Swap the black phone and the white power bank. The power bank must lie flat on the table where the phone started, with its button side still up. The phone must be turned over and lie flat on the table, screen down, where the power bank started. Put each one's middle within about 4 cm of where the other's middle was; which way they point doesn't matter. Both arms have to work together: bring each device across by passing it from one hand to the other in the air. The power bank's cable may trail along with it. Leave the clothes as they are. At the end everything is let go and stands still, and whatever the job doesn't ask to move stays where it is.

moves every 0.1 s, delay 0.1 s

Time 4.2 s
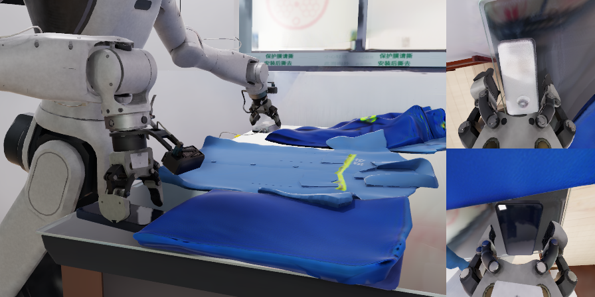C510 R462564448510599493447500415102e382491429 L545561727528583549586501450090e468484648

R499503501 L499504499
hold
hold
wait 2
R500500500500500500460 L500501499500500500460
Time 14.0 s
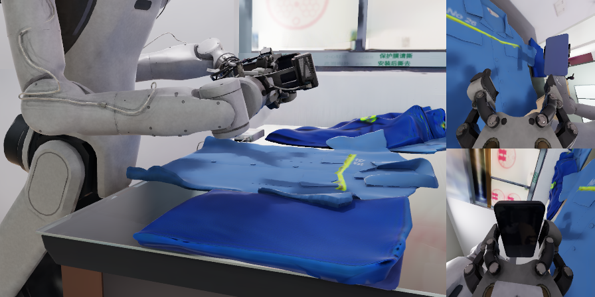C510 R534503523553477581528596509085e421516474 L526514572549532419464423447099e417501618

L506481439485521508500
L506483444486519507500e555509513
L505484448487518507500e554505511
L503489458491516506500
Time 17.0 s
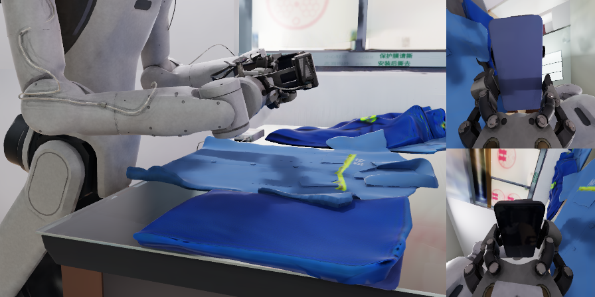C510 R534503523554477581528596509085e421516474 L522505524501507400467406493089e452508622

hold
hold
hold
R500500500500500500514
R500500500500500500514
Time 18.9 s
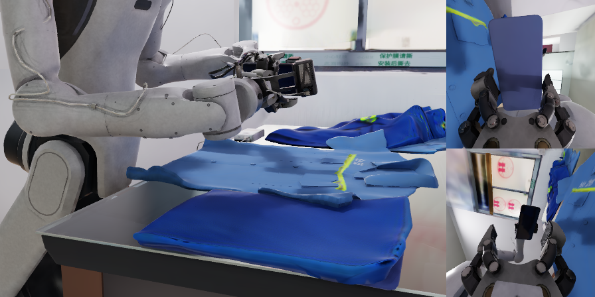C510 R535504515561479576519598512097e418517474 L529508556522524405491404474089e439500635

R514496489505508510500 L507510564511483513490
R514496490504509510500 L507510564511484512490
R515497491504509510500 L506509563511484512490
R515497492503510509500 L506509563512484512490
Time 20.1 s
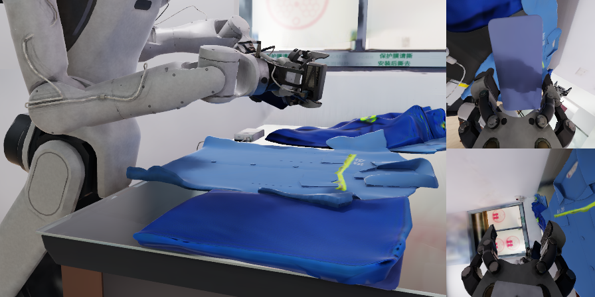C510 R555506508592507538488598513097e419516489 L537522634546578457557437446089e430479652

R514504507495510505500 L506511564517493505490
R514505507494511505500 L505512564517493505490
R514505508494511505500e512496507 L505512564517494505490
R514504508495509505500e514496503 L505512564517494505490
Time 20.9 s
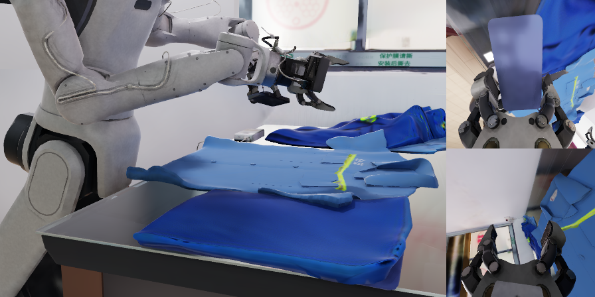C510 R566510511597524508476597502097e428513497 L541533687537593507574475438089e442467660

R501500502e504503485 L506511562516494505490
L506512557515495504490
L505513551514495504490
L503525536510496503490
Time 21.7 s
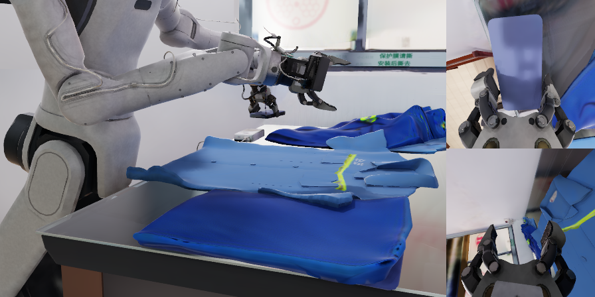C510 R566510512597524506476597501097e430513492 L543552720527588538581500442089e461469659

L500517501
L502506501
Re502501491
Re501501492 L501498502
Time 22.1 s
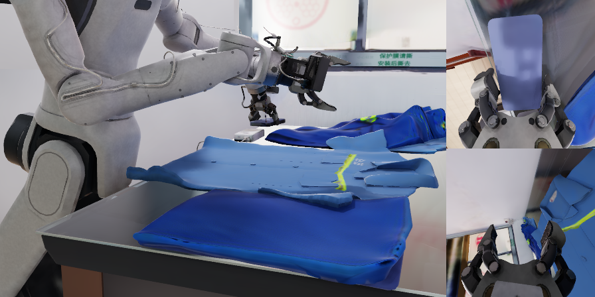C510 R566510512597524506475597502097e430513492 L543558719527589538582500442089e463472657

L501498502
L501498502
L501498502
hold
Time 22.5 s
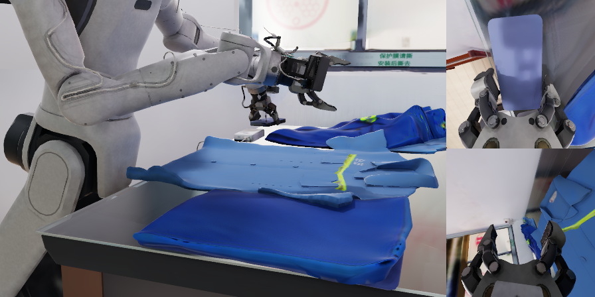C510 R566510512597524506475597502097e430513490 L543558719527588538582500442089e463472657

hold
hold
hold
hold
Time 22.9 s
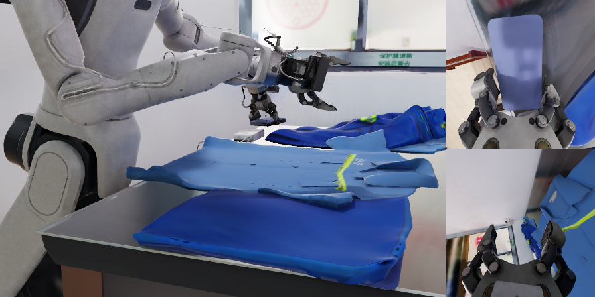C510 R566510512597524506475597502097e430513490 L543558720527588538582500442089e464472657

L500506500
L500512501
L499515499
L499514499
L500509499
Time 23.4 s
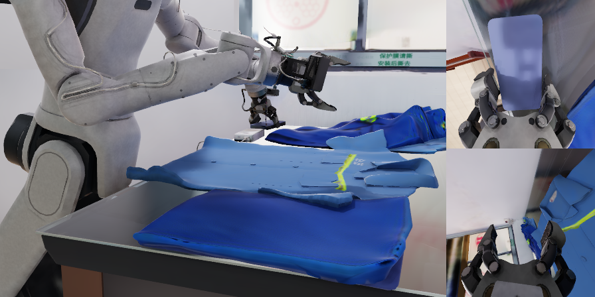C510 R566510512597524506475597502097e430513490 L543562720527588539582500442089e465474655

L500504499
hold
hold
hold
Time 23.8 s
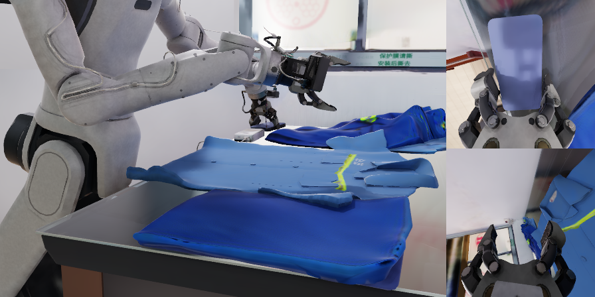C510 R566510512597524506475597502097e430513490 L544563720527588539582500442089e467475655

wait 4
L500500500501500500514
L500500500501500500508
L499500499500501500505
hold
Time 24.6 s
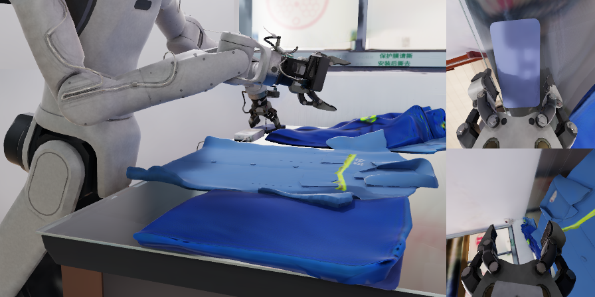C510 R566510512597524506475597502097e430513490 L544563720527588539581500442097e466475655

hold
hold
L500492500
L500484500
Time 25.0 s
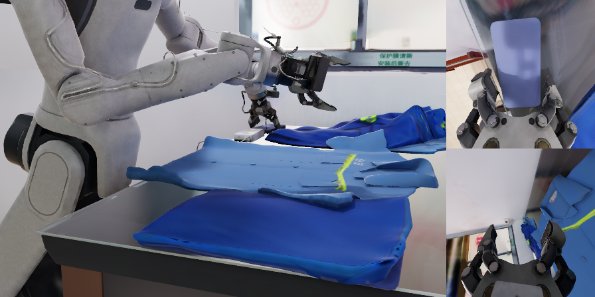C510 R566510512597524506475597502097e430513490 L543563720527588539581500442097e465474655

L500472500500500501500
L499465498
L495470488495498503500
L490479478490496505500
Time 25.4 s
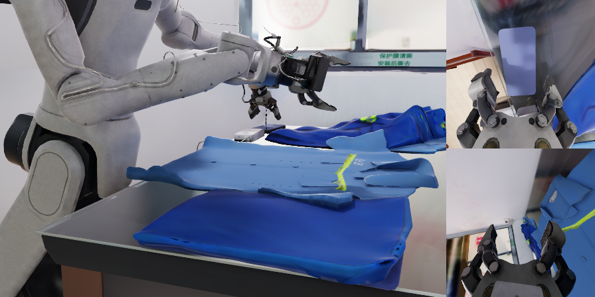C510 R566510512597524506475597502097e430513490 L543552718525589537582500443097e461469659

L487490469486495507500
L485497463484493508500
L482501458482492509500
L481501454480492510500
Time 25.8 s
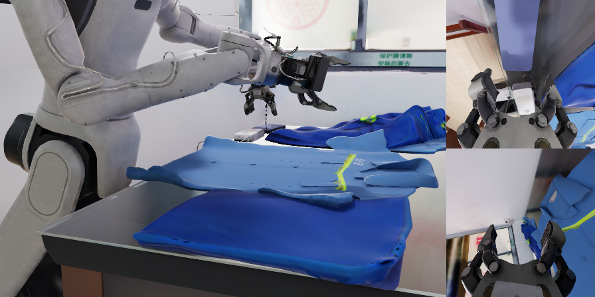C510 R566510512597524506475597502097e430513490 L536549704512598518588498452097e460464661

L482501457482492510500
L483501461484493509500
L486501468486495507500
L489500474489496505500
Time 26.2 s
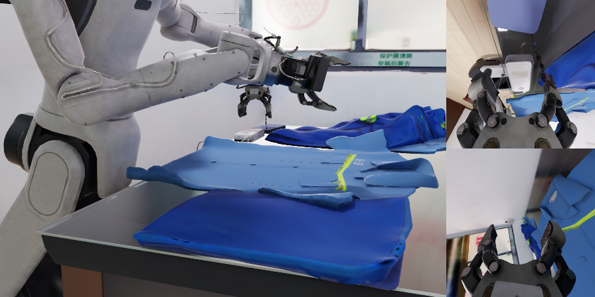C510 R566510512597524506475597502097e430513490 L528550686498600492593499463097e461463661

L493500483493496504500
L495501487494497503500e504492502
L497501494497499501500e503492502
L497500502
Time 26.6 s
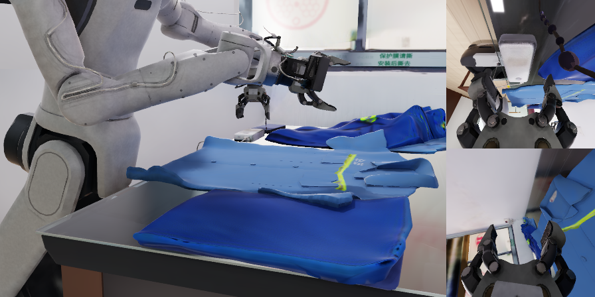C510 R566510512597524506475597502097e430513490 L526550679494598480595500468097e461462661

L498500501
hold
hold
hold
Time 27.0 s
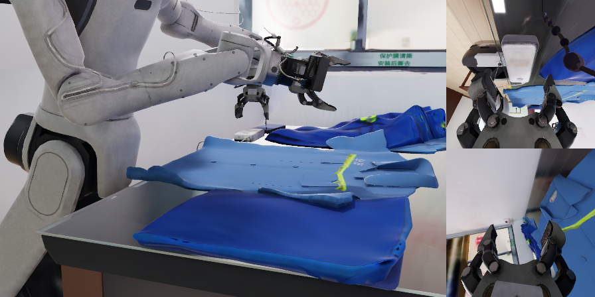C510 R566510512597524506475597502097e430513490 L525550679493598481595500468097e462461661

L500509499
L501517499500501501500
L500521498
L501520498500501500500
L501519498e508506496
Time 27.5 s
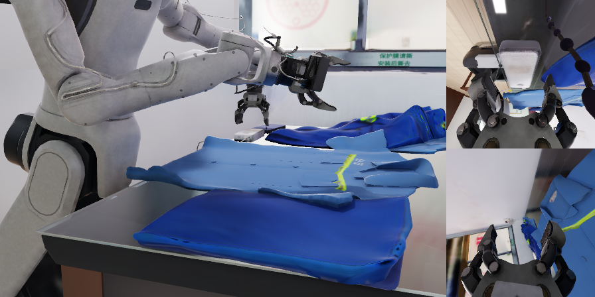C510 R566510512597524506475597502097e430513490 L525556679492598481594501466097e464464660

L500518500e509505496
L500515501
L501513500
L501508500
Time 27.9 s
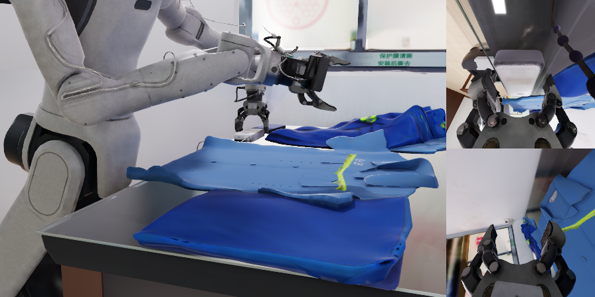C510 R566510512597524506475597502097e430513490 L525563678492598481594501466097e466466659

L500502500
hold
hold
hold
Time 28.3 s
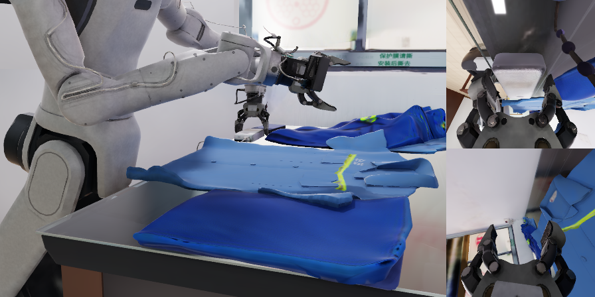C510 R566510512597524506475597502097e430513490 L525564678492598481594501466097e467468658

hold
L500500500500500500460
L500500500500500500460
L500500500500500500460
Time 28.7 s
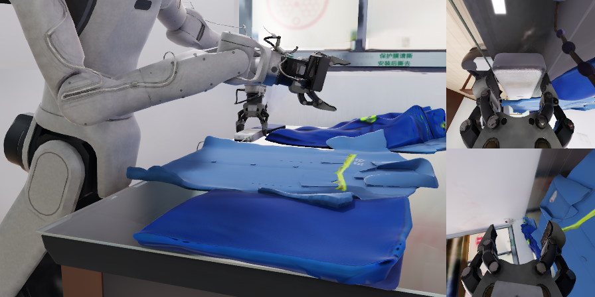C510 R566510512597524506475597502097e430513490 L525564678492598481594501466081e467468658

L500500500500500500460
L500500500500500500460
L500500500500500500460
hold
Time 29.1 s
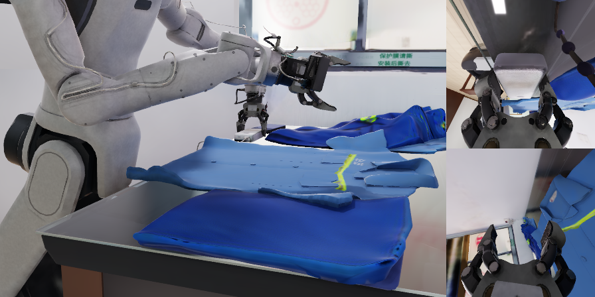C510 R566510512597524506475597502097e430513490 L525564678492598481594501466078e467467658

hold
L500491500
L500482500
L502468500
L503458499500501499490
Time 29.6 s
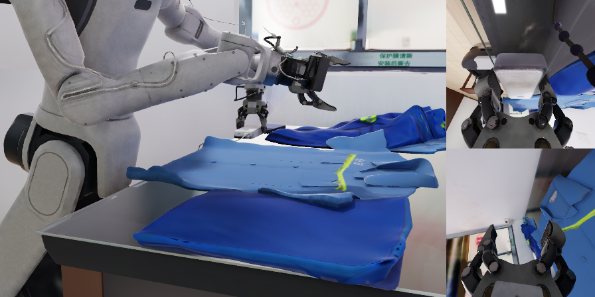C510 R566510512597524506475597502097e430513490 L525560678492598481594501466078e465464660

L509458489500505495490
L514462479500508492490
L519471466499512489490e481491505
L524478458499514486490e484498502
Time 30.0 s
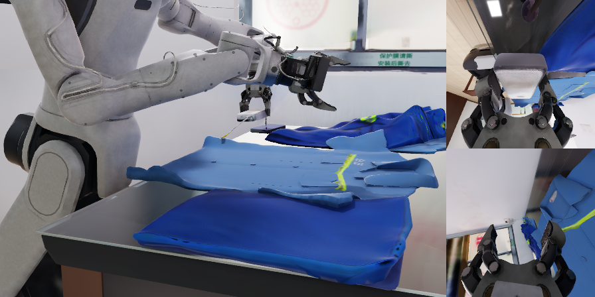C510 R566510512597524506475597502097e430513490 L530544672499598482591493459078e458457663

L527480451499516485490
L529479449499516484490
L531479447498516483490
L532478447498516482490
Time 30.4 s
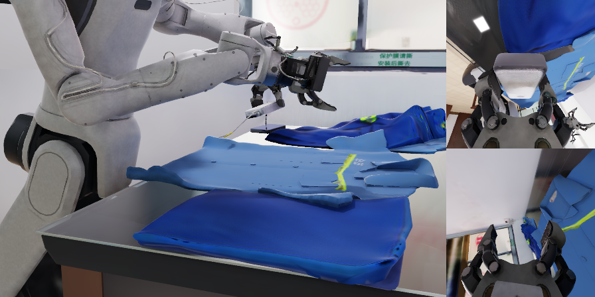C510 R566510512597524506475597502097e430513490 L541537653516597479576475440078e454459663

L530479446498514483490
L528480444497512484490
L526481442496509484490
L525482442495507484490
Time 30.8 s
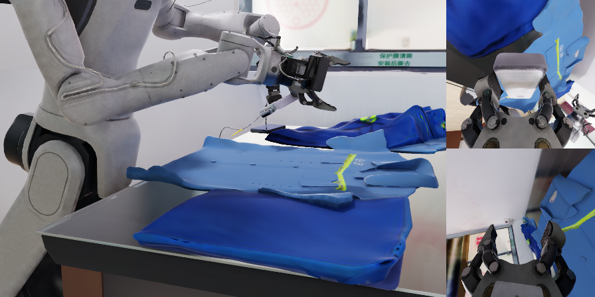C510 R566510512597524506475597502097e430513490 L553529631534590472556457429078e454463662

L522483440494504485490
L521483440493501486490
L519484438491498487490
L518485438490496487490
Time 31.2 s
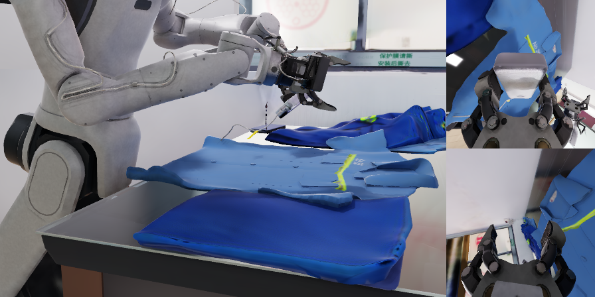C510 R566510512597524506475597502097e430513490 L562524608551579465543442432078e455472658

L516486435489493488490
L514487435488491489490
L512486432486490489490e504546462
L512487433485488489490e503546454
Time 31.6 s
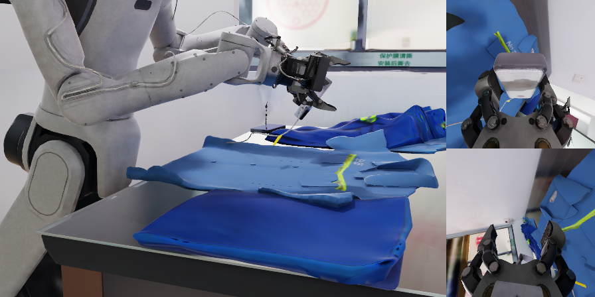C510 R566510512597524506475597502097e430513490 L568520584567564463541426447078e456488647

L510488433485487490490
L510488433485487490490
L510487432485487490490
L510489434485487490490
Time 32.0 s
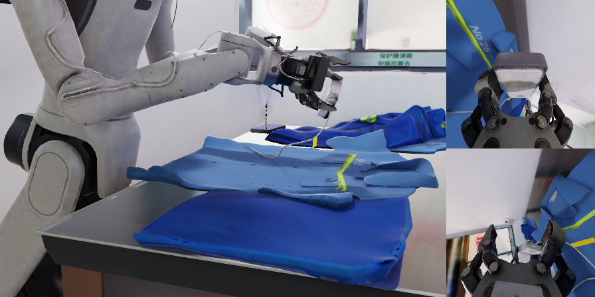C510 R566510512597524506475597502097e430513490 L572517559583546468538412471077e456506625

L509490438486488491490
L508491444487489493490
L507491454490491494490
L506492461492493494490
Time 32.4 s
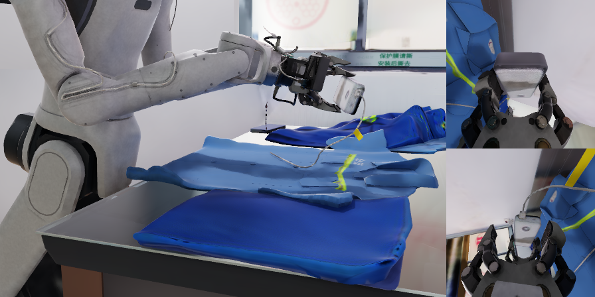C510 R566510512597524506475597502097e430513490 L576515537592531477530405494077e456513600

L505493473494495496490
L503495480496497497490
L503494491498498497490
L501495495
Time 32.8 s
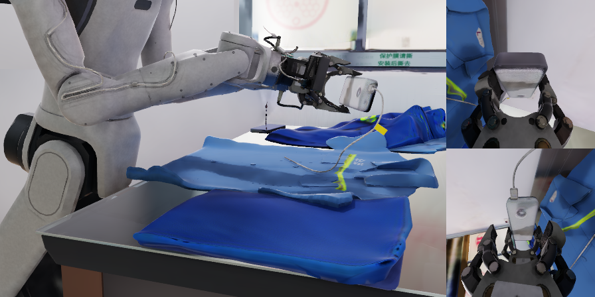C510 R566510512597524506475597502097e430513490 L577514527595525482526403503077e457513589

L502494499
L502494499
L501494499
L501494499
L501495499
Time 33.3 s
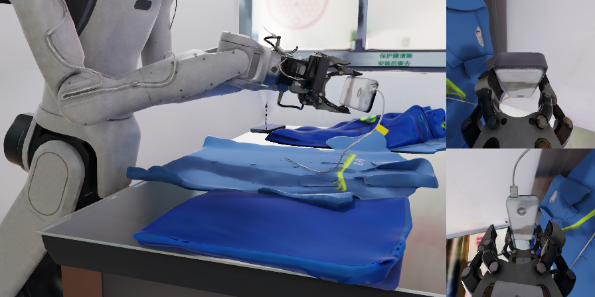C510 R566510512597524506475597502097e430513490 L578514527595525482526403503077e457513589

L501496499
L500498499
hold
hold
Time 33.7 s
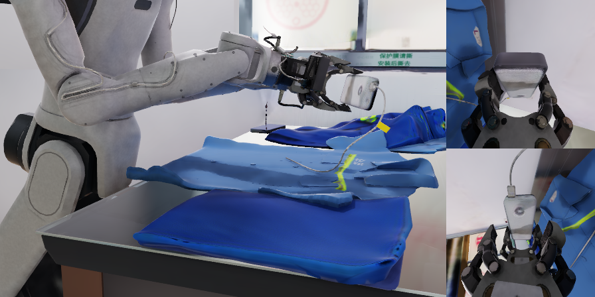C510 R566510512597524506475597502097e431513490 L578513527595524482525403503077e457513589

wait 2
R508502500500499500500
R516504501500498500500
R521505500500497500500
R523504501
R521504500500498499500
